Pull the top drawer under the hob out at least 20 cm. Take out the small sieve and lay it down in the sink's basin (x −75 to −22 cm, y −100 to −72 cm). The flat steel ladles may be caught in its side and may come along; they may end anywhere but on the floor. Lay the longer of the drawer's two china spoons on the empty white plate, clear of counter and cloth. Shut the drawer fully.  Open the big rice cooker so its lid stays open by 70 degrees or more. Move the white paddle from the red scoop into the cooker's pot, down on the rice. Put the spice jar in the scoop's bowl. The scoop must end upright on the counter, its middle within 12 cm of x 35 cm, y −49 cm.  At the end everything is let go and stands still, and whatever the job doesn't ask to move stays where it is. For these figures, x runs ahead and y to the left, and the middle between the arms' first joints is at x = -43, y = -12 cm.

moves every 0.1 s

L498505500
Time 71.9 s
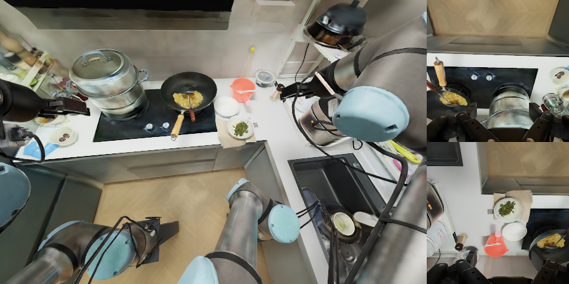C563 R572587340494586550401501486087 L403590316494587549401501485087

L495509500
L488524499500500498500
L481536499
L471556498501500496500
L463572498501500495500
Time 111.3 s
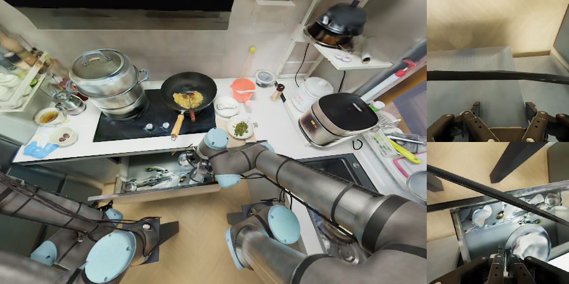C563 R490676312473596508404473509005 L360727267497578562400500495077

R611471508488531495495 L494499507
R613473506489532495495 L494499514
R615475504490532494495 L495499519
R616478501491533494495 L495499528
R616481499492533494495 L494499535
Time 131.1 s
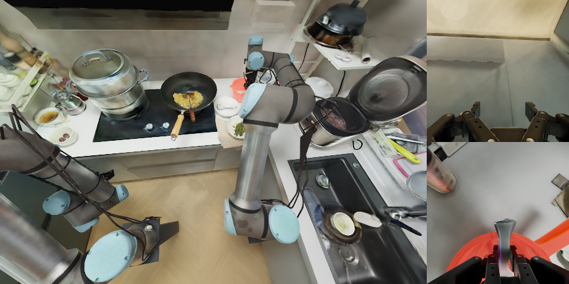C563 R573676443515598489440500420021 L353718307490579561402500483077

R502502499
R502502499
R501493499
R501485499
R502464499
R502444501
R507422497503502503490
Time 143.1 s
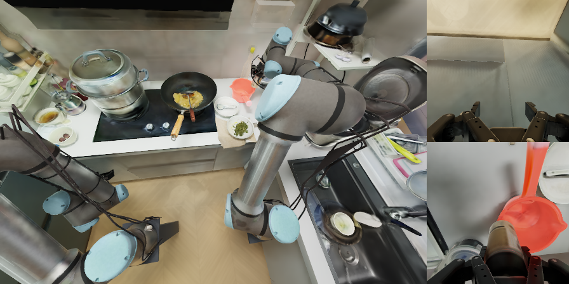C563 R578650449502593538400502502058 L353718307490579561402500483077

R437498514496492502490
R452498511497494502490
R469498508498496501490
R481498505
R490498503
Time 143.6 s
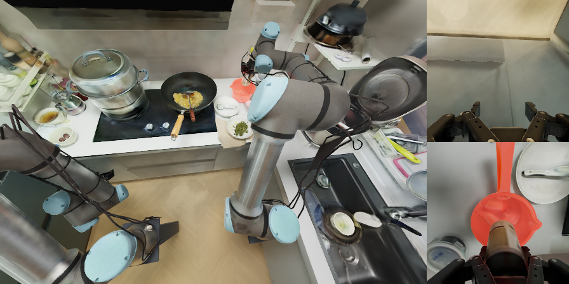C563 R565649452499594534400500496058 L353718307490579561402500483077

R494498502
R497498501
R498499500
hold
hold
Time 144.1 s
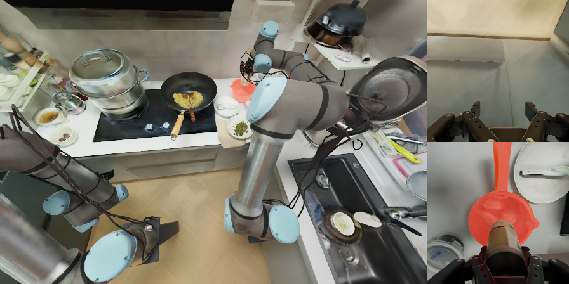C563 R563649453498594534400500495058 L353718307490579561402500483077

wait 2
R501507499
R501515499
R501529499
R502543499
R502554499
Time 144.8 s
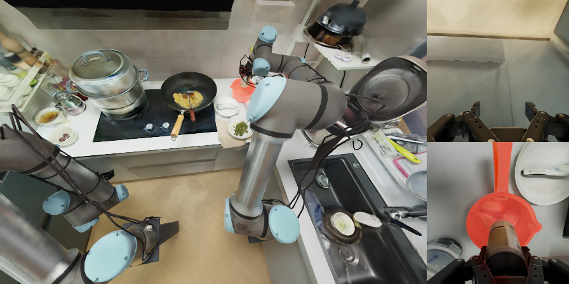C563 R563655452498594535400500495058 L353718307490579561402500483077

R502559499
R502559499
R502557499
R501549499
R501541500
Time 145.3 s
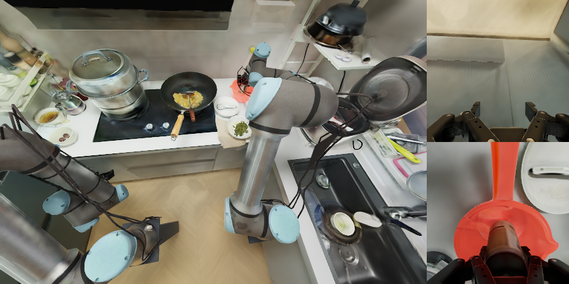C563 R563671452498594535400500495058 L353718307490579561402500483077

R501528500
R501518500
R501511500500500500518
R501507500500500500518
R501504500500500500518
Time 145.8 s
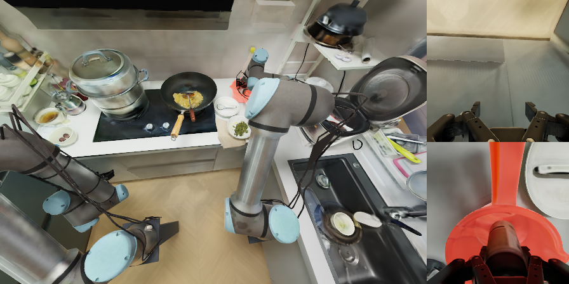C563 R563677452498594535400500495058 L353718307490579561402500483077

R501502500500500500518
R501494497500500500518
R501487495
R501471490
R501455485
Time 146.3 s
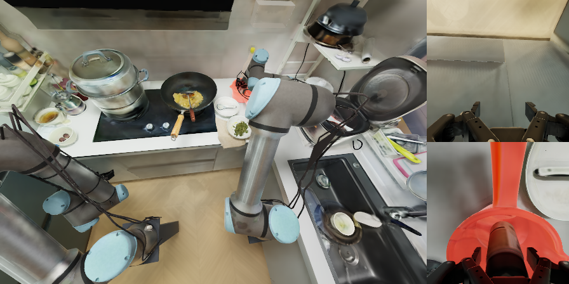C563 R564675451498594534400500495076 L353718307490579561402500483077

R501442480
R501433477
R501432477
R501435478
R501446481
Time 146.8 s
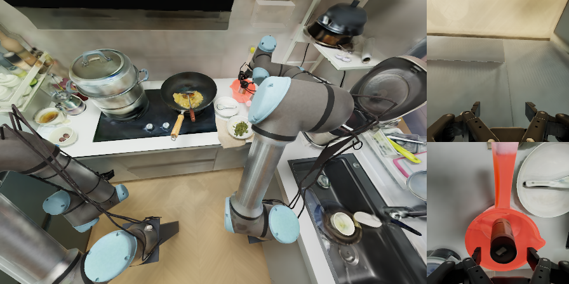C563 R564658445498594535400500495076 L353718307490579561402500483077

R501457485
R500470490
R500480494
R500487496
R500492498
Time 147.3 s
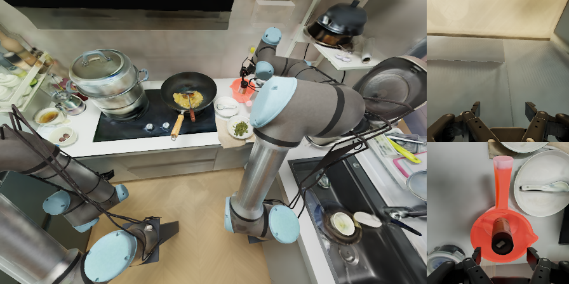C563 R564650442498594534400500495076 L353718307490579561402500483077

R500493499
R500495499
R499497500
R500498500
hold
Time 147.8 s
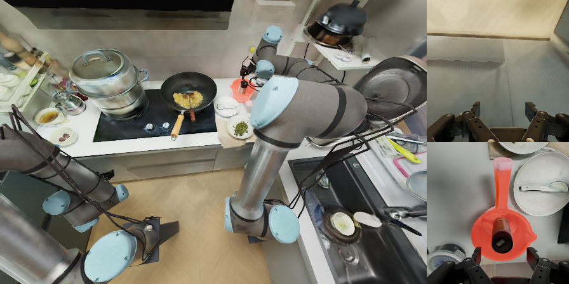C563 R564649442498594535400500495076 L353718307490579561402500483077

hold
hold
hold
hold
hold
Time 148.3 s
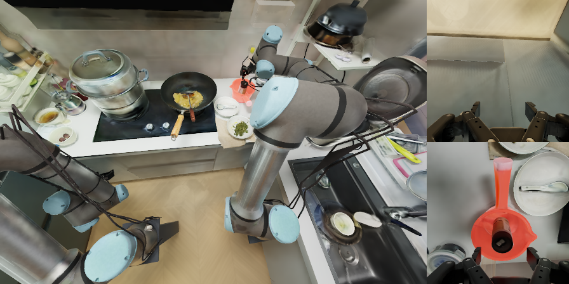C563 R564648442498594535400500495076 L353718307490579561402500483077

hold
hold
hold
hold
hold
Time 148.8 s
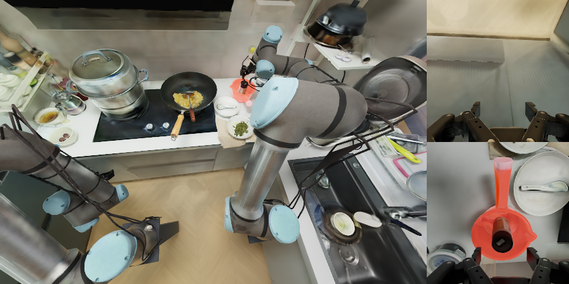C563 R564648442498594535400500495076 L353718307490579561402500483077

hold
hold
hold
hold
hold
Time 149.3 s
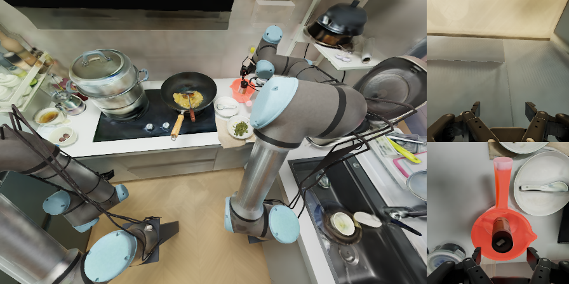C563 R564649442498594535400500495076 L353718307490579561402500483077

done
